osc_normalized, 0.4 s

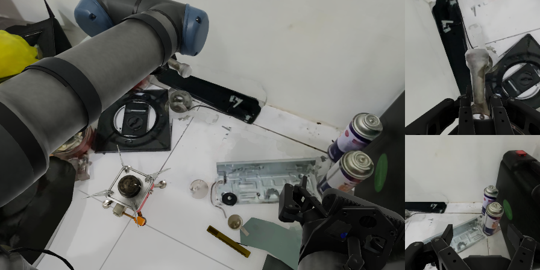R 373 -128 301, 83 -1 -55, 0 -100 1, 87. L 613 315 181, 12 -7 -99, -95 29 -13, 25. Camera 149 -7 766, 44 21 -87, 42 -91 -1

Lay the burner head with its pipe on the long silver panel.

[0.000, 0.000, 0.000, 0.000, 0.000, 0.000, -1.00, 0.142, 0.658, -0.049, -0.004, 0.041, 0.344, 1.00]
